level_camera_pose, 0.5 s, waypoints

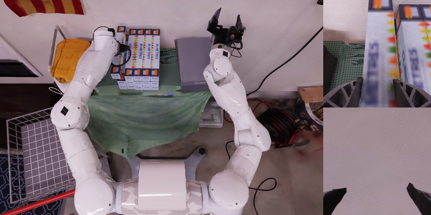R 272 644 671, 25 -16 95, 94 29 -20, 88. L -225 873 679, 2 83 56, 100 -1 -1, 37. Camera 1024, 0 93 38, 100 0 0
R568661418525484595594529480088 L444718420502583556600499499037

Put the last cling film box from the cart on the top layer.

L444722420501583556600500498000
